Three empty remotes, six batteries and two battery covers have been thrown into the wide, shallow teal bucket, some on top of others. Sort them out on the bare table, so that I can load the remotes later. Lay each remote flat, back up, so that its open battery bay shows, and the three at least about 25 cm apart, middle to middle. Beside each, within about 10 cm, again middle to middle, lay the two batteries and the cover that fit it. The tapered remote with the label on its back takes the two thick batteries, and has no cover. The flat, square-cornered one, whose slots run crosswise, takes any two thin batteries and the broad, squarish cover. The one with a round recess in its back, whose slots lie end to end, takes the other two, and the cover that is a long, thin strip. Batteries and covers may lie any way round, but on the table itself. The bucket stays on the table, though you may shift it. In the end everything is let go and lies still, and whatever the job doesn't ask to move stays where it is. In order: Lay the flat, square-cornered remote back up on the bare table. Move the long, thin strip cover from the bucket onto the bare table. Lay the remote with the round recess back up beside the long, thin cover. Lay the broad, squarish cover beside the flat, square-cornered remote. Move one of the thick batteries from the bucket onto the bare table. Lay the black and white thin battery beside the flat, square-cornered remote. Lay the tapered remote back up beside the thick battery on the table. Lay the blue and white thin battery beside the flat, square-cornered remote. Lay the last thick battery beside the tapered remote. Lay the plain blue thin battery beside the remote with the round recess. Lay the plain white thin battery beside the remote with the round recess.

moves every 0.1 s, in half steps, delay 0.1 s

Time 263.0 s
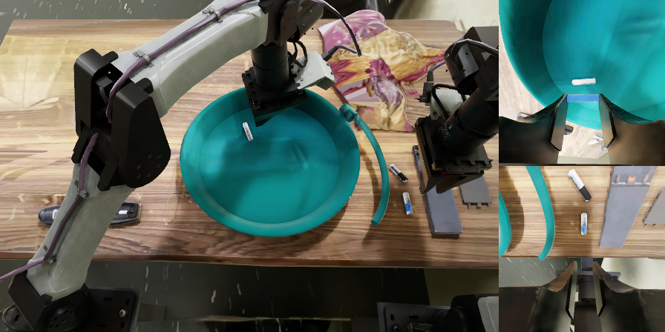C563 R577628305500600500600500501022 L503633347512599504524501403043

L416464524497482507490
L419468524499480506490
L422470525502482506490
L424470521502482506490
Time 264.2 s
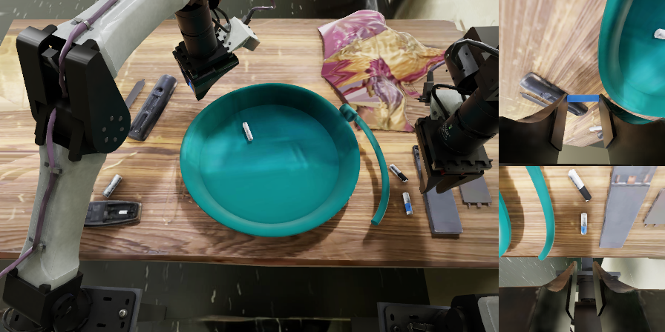C563 R577628305500600500600500501022 L470633363505600504552501414043

L435494523500482507490
L445520516497484507490
L456544505491488509490
L476556495491494509490
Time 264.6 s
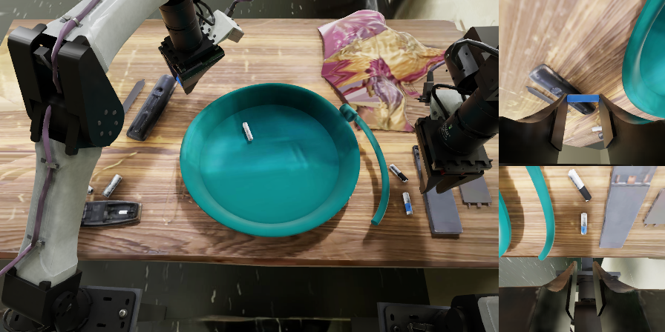C563 R577628305500600500600500501022 L461636367504600504559501419043

L489566498493496507490
L493566497495496506490
L495560504496498505490
L495536504
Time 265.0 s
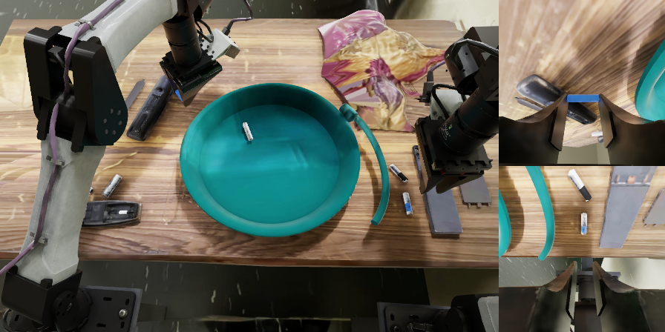C563 R577628305500600500600500501022 L461647366501600499560498420043

L495516504
L496498501
L496492501
L494492499
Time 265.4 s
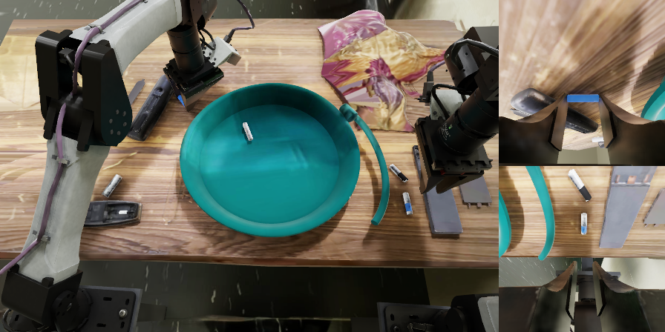C563 R577628305500600500600500501022 L461650367501600498560498420043

L493492497
L493492497501498502514
L496490498503498500514
L497488500503498500513
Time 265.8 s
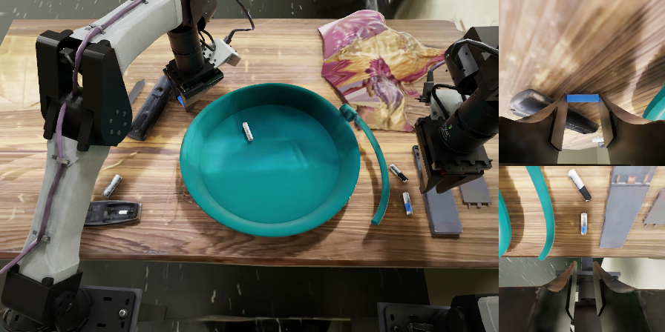C563 R577628305500600500600500501022 L460650366500600498560498420055

L501488502
L502488503
L502488503
L501488504
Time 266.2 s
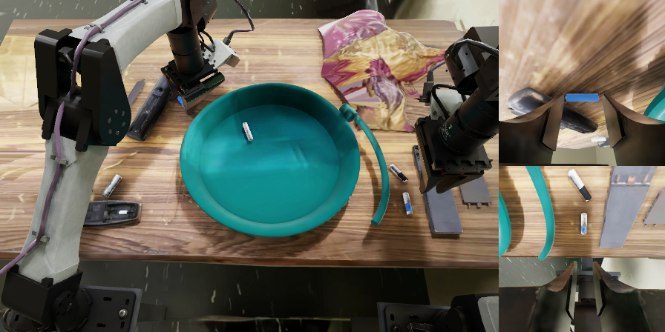C563 R577628305500600500600500501022 L460650366500600498560498420056

L500466503
L501444502
L501422502506500498500
L502408499506500498500
L497408490506498498500
L499406486508498497500
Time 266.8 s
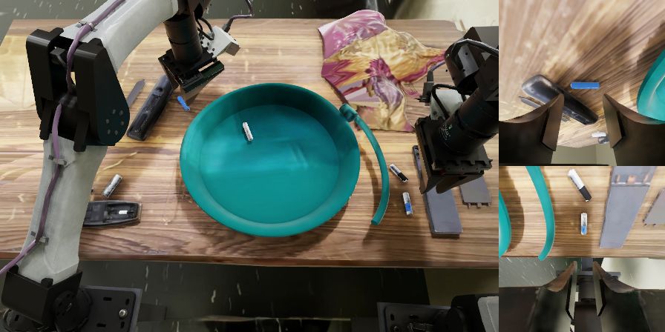C563 R577628305500600500600500501022 L461642368501600502560501420056

L512416476506484498475
L528426470505470496475
L543450464500456497484
L554466458496450495500
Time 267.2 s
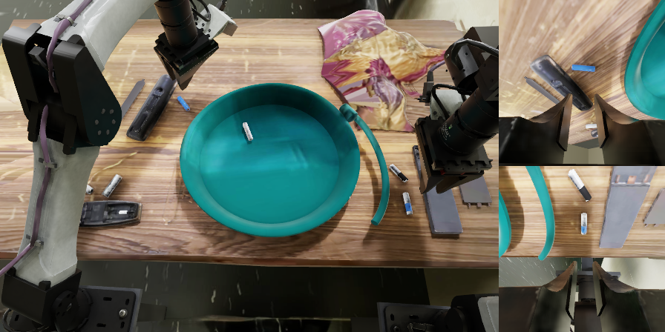C563 R577628305500600500600500501022 L463631366503600507569503428031

L558474458495444496500
L557482459495442496500
L557488459493440497500
L554500456490440497500
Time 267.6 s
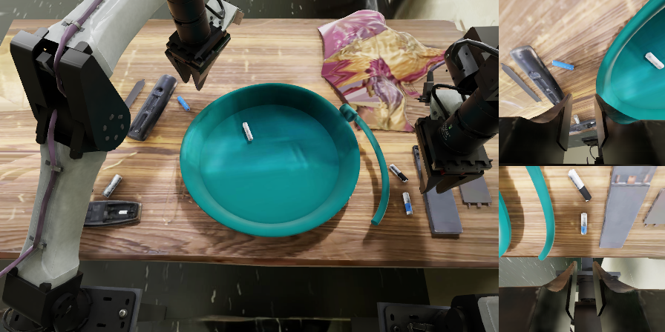C563 R577628305500600500600500501022 L472628361504600508586501449031

L555500457490440497500
L555504460490438497500
L555504457489438498500
L555504457489438498500
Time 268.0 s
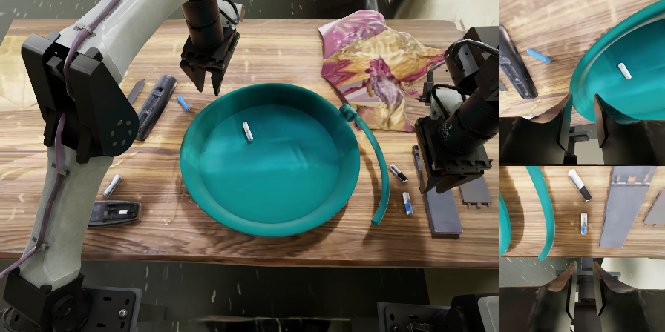C563 R577628305500600500600500501022 L481627357504600507597498475031

L557504456490440500500
L557504456490440500500
L555508457488438501500
L553510457488438501500
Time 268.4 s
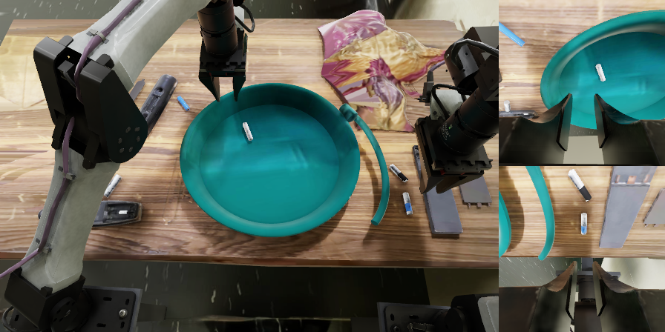C563 R577628305500600500600500501022 L490627352504600506600496504031

L543526461488446501500
L534538465488456501500
L531534478493466500500
L529512496502478496500
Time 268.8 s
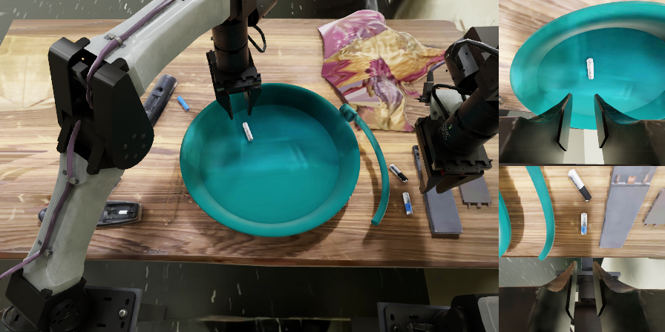C563 R577628305500600500600500501022 L494634346499600498596502527031

L525504504505486494500
L518510501504492495500
L514510499502496496500
L514508499
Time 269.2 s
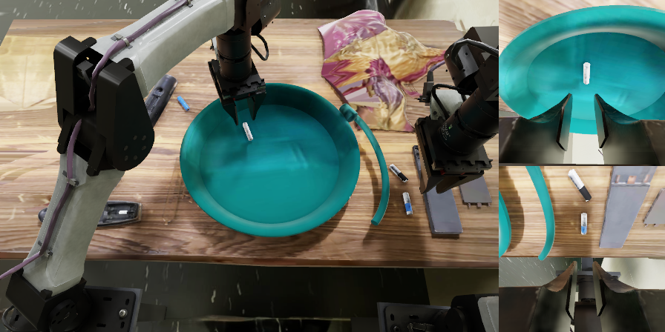C563 R577628305500600500600500501022 L496637346499600499594501533031

L516506501
L514508499
L514508499
L513502498
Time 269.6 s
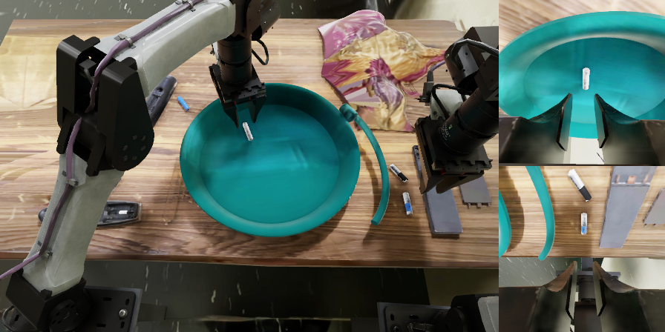C563 R577628305500600500600500501022 L496639346499600499594501534031

L513496498
L514488499
L512488499
L510488497
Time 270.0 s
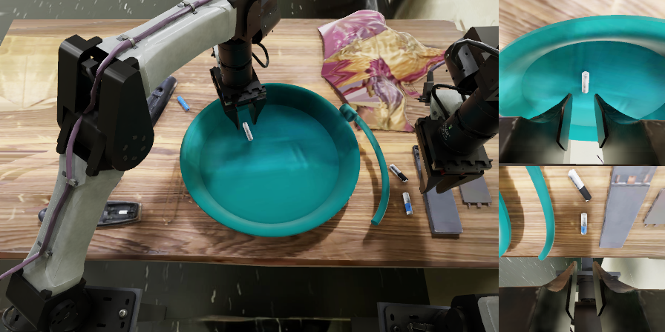C563 R577628305500600500600500501022 L496640346499600500594501534031

L510488497
L508492497
hold
hold
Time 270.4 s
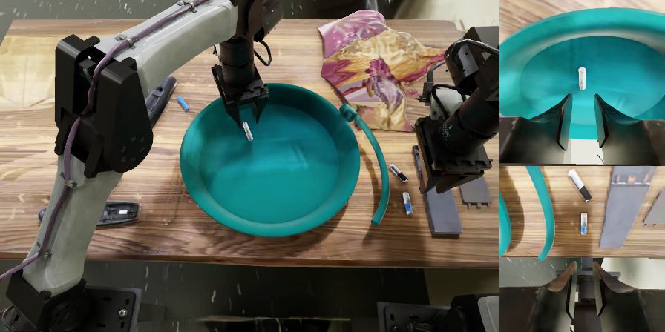C563 R577628305500600500600500501022 L497639346500600501594499533031

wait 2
L500516500497498500500
L499526498
L499536498
L498534497
L501526502
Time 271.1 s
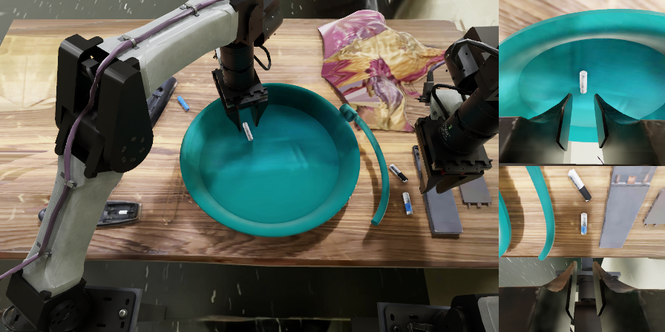C563 R577628305500600500600500501022 L497642345499600500594501533031

L502522503
L501524502500500500500
L500526500
L500526500
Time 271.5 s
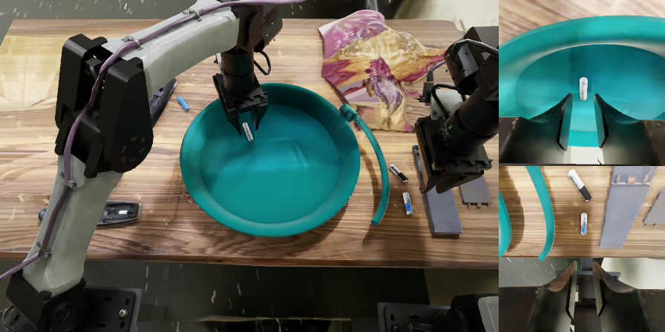C563 R577628305500600500600500501022 L497644346500600500594500533031

L499526498
L499522498
L500516500
L499514498
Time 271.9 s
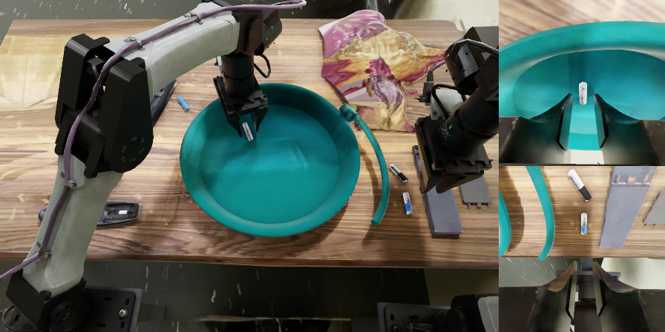C563 R577628305500600500600500501022 L497646346500600501594499533031

L498512497
L498512497
L498512497
L498510497
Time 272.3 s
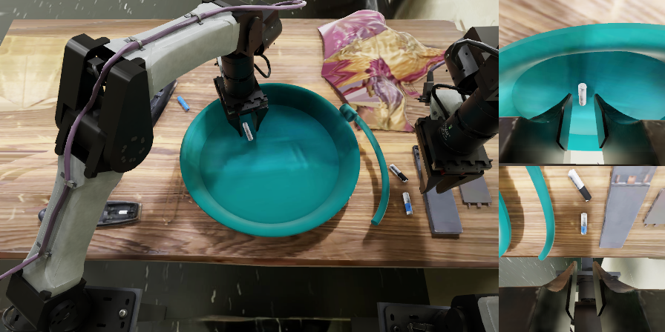C563 R577628305500600500600500501022 L497647346500600501594499533031

L498510497
L499508498497500502469
L499506498498500501469
L499506498498500501485
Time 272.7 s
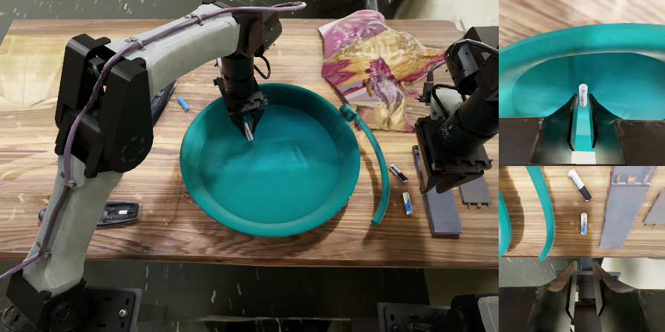C563 R577628305500600500600500501022 L497647346500600501594500533010

L499506498498500501491
L497506500498500501491
L499506498498500501491
L499506498
L499506498
L500506500
L500506500
L499504498
L500504500
L500504500
L500504500
L498504497
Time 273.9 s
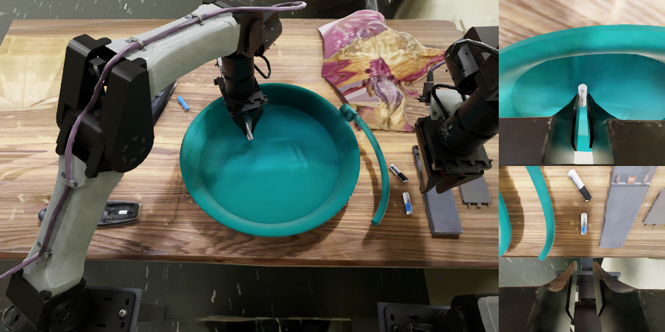C563 R577628305500600500600500501022 L497647346500600501594500533010

L498504497
L498504497
L498504497
L498504497
L498484497
L498462497
L498440497
L498422497
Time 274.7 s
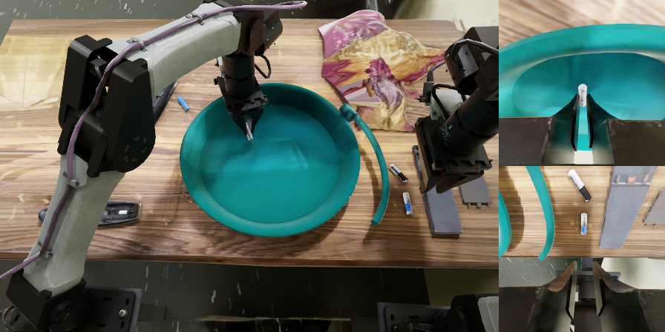C563 R577628305500600500600500501022 L497646346500600500594500533010

L492414496502500499491
L486416491502502499491
L467426489500508500491
L452428495502516499491
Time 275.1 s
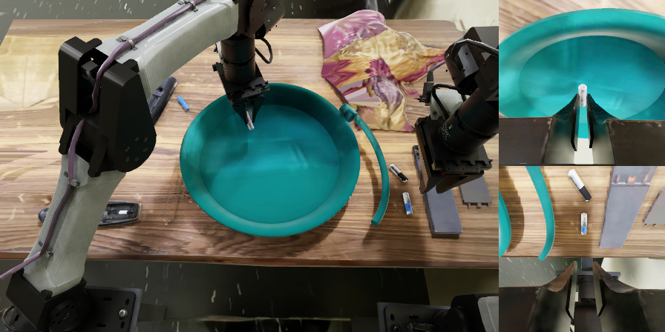C563 R577628305500600500600500501022 L497637346500600500594500533010

L438430503503524498491
L425430510506530495491
L417436511506532495491
L417442508508536494491
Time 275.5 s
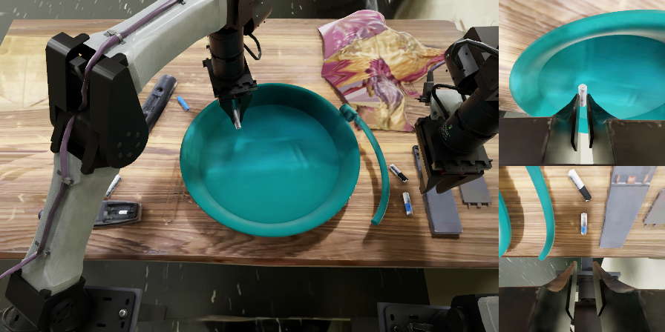C563 R577628305500600500600500501022 L488635346498600497597503524010

L425450512510538493491
L430456516511540492491
L433458524513540491491
L432458525515538489491
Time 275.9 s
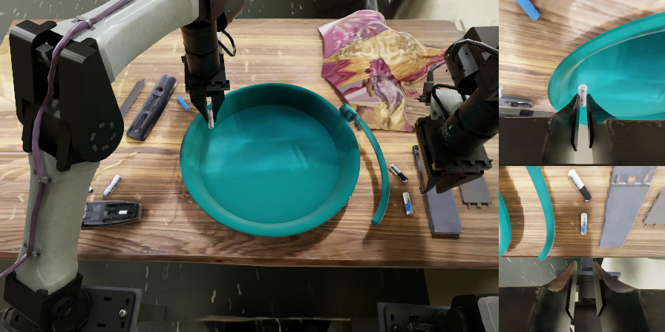C563 R577628305500600500600500501022 L476635346497600493600504509010

L430456523515538489491
L430456523516538491491
L432458525516540491491
L432462525516540491491
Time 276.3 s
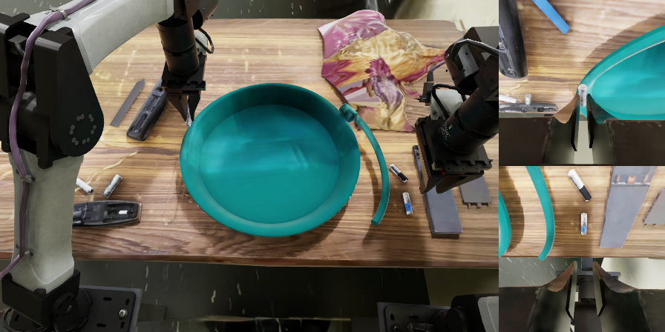C563 R577628305500600500600500501022 L465635347497600493600503494010

L436474524514538492491
L438484523514536492491
L456502522517528493491
L472514520517522493491
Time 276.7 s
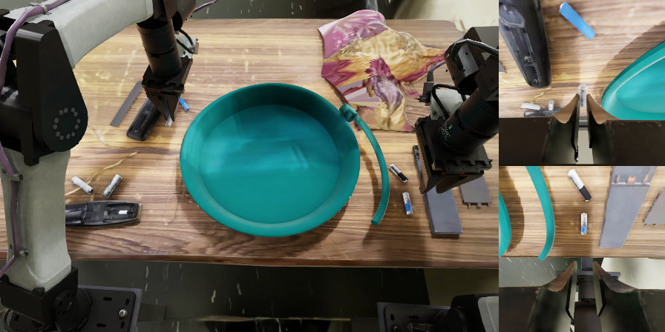C563 R577628305500600500600500501022 L457638348497600491598501482010

L488520524520516493491
L497524530521510492491
L498524531521508492491
L500526530520506493491
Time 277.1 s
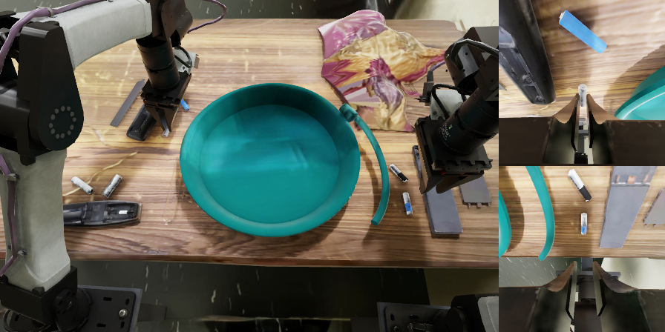C563 R577628305500600500600500501022 L454648347497600492597500476010

L498510528518504494491
L499498526514504495491
L496494522512504496491
L496494522514504495491
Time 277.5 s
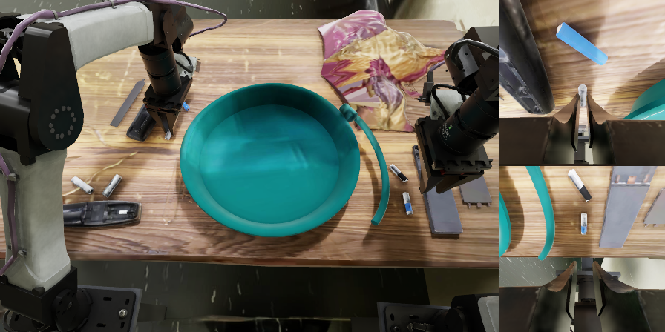C563 R577628305500600500600500501022 L454650347498600493597500476010

L496494522514504495491
L496494522512504496491
L498494521512502496514
L498494521510502497514
L499492516509500499512
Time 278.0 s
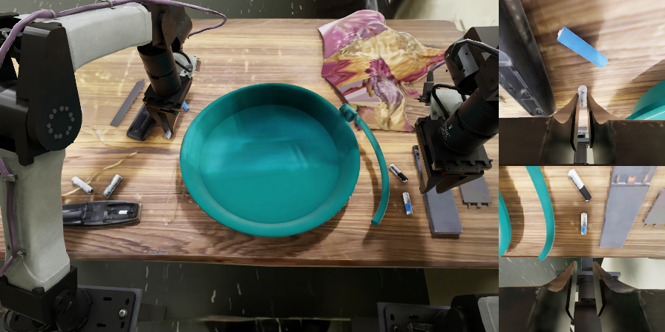C563 R577628305500600500600500501022 L454650349499600496597500474022

L502490506
L502490503
L502490499
L499490496
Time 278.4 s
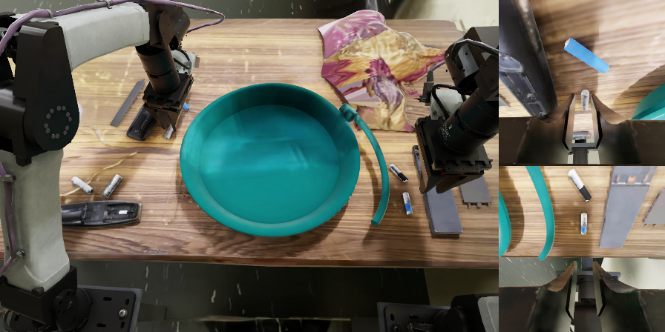C563 R577628305500600500600500501022 L454650351500600499597500474023

L499470496
L499450496
L498430494
L498414494
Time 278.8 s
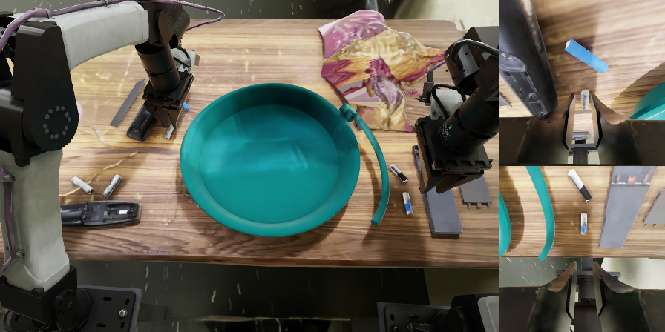C563 R577628305500600500600500501022 L454648352500600501597500474023

L497406490
L494408482494500502500
L492412476490500503500
L492414471490500503500
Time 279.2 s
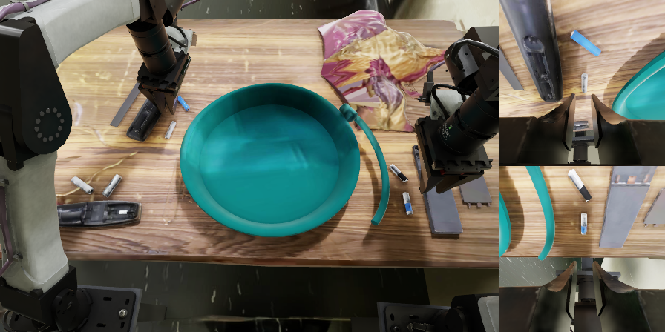C563 R577628305500600500600500501022 L455636354501600504597500474023

L493436473490500503500
L492458471488500504500
L492476471488500504500
L495482476490500503500
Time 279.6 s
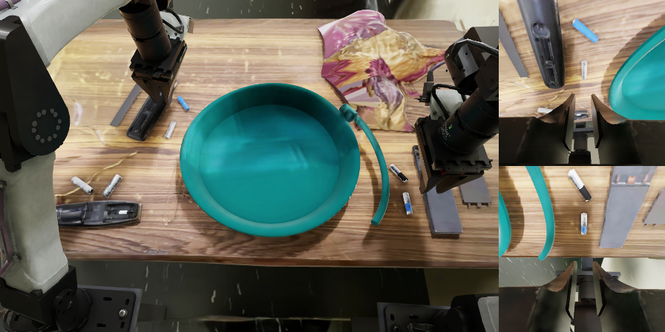C563 R577628305500600500600500501022 L455630353501600503597500474023

L496484481492500503500
L497484482492500503500
L497486485494500502500
L497490490
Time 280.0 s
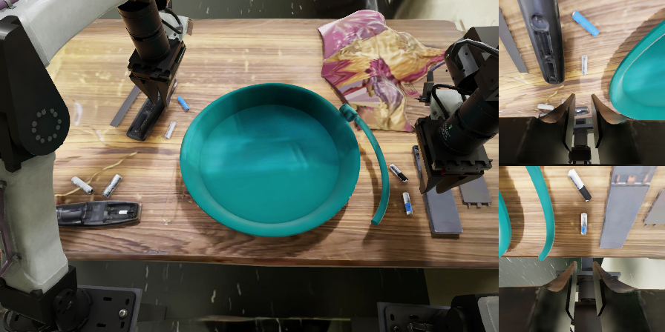C563 R577628305500600500600500501022 L454628352500600501597500474023

L497496492
L499498496
hold
hold
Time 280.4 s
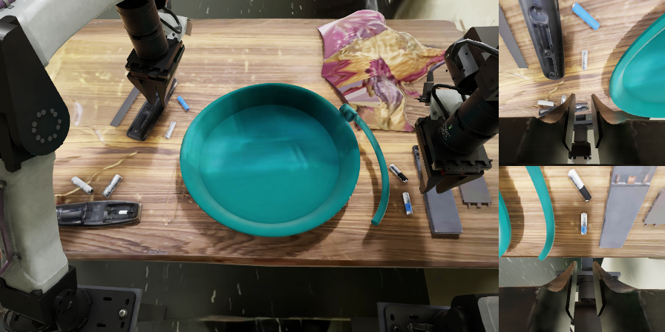C563 R577628305500600500600500501022 L454628350500600499597500474023

hold
hold
hold
hold
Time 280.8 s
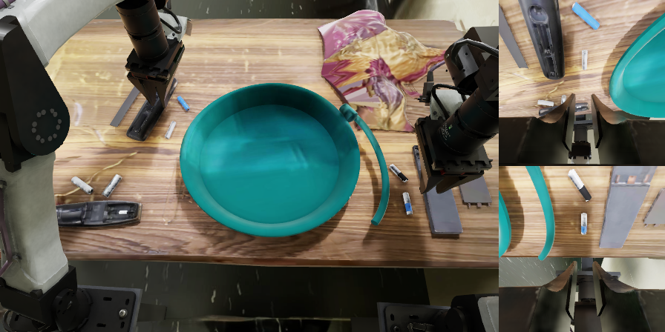C563 R577628305500600500600500501022 L454628350500600499597500474023

hold
hold
hold
hold
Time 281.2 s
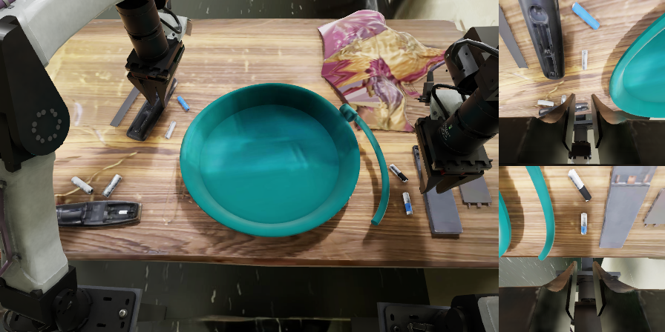C563 R577628305500600500600500501022 L454628350500600499597500474023

hold
hold
hold
hold
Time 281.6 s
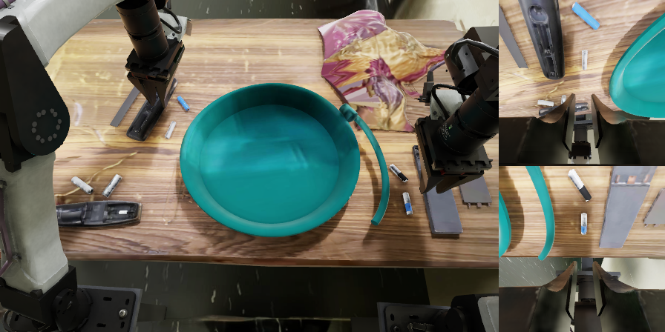C563 R577628305500600500600500501022 L454628350500600499597500474023

done
